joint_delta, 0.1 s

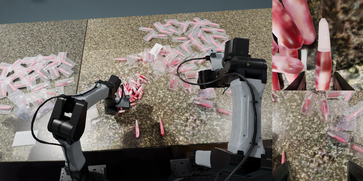R joints -13 78 99 -84 -7 -12, 278 -304 313, 47 2 -88, 2 -100 -1, 69. L joints -24 110 72 -50 0 61, 316 120 24, 2 0 -100, -100 -9 -2, 34. Camera -93 -4 871, 53 -1 -85, -7 -100 -3

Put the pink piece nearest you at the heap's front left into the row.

R500500500500500500502 L503516496497500503499
